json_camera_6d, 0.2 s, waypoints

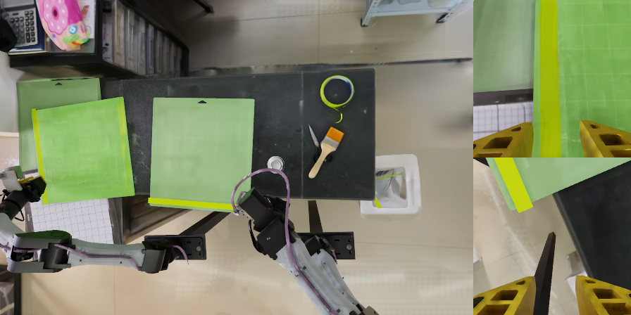R 91 150 980, -1 -6 100, 39 -92 -5, 29. L -692 75 1172, 9 -58 81, 96 -15 -22, 33. Camera 1055, -20 2 -98
{"right": {"position": [0.091, 0.150, 0.980], "rotation": [-0.922, -0.385, -0.032, 0.386, -0.921, -0.054], "gripper": 0.029}, "left": {"position": [-0.692, 0.075, 1.172], "rotation": [-0.248, -0.798, -0.549, 0.964, -0.149, -0.219], "gripper": 0.033}}

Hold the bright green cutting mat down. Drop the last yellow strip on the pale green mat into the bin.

{"right": {"position": [0.043, 0.148, 0.991], "rotation": [-0.929, -0.328, -0.170, 0.338, -0.941, -0.028], "gripper": 0.029}, "left": {"position": [-0.692, 0.075, 1.172], "rotation": [-0.248, -0.798, -0.550, 0.964, -0.149, -0.219], "gripper": 0.032}}
